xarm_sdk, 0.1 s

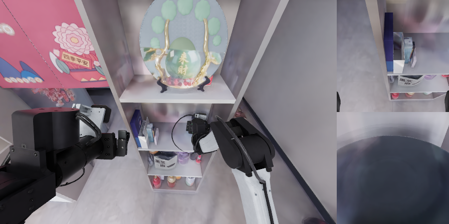R 566 -139 73, 93 -17 -34, -18 -98 0, 85. L 269 203 332, 81 0 -58, 0 -100 0, 97. Camera 53 5 630, 74 6 -67, 6 -100 -3
right.set_servo_cartesian([566.5, -139.0, 73.4, -179.7, -70.1, -10.5])
right.set_gripper_position(738)
left.set_servo_cartesian([269.0, 203.1, 331.6, -180.0, -54.6, -0.1])
left.set_gripper_position(838)

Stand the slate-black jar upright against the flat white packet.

right.set_servo_cartesian([557.1, -138.7, 86.3, -179.5, -70.4, -10.3])
right.set_gripper_position(389)
left.set_servo_cartesian([269.0, 203.1, 331.6, -179.9, -54.6, -0.2])
left.set_gripper_position(847)
